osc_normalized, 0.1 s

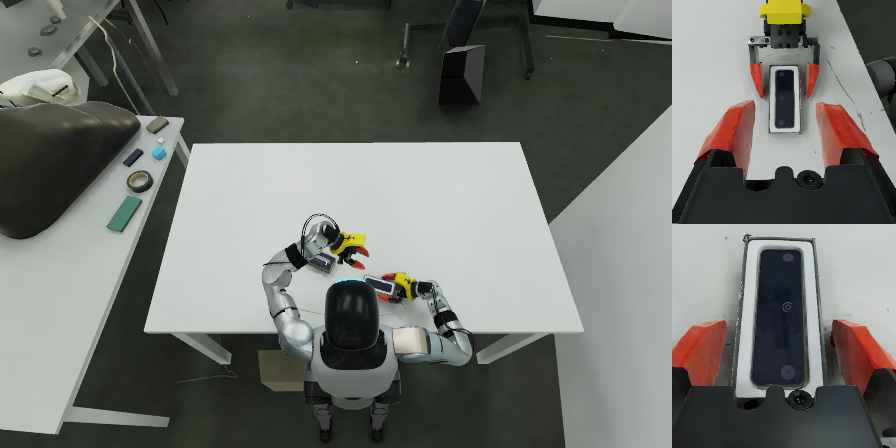R 230 -108 13, 25 82 -52, 96 -29 0, 65. L 252 -41 178, -21 -71 -67, -96 27 1, 37. Camera -195 36 1154, 51 1 -86, 0 -100 -1

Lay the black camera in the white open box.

[0.000, 0.000, 0.000, 0.000, 0.000, 0.000, -0.57, 0.000, 0.000, 0.000, 0.000, 0.000, 0.000, 0.16]
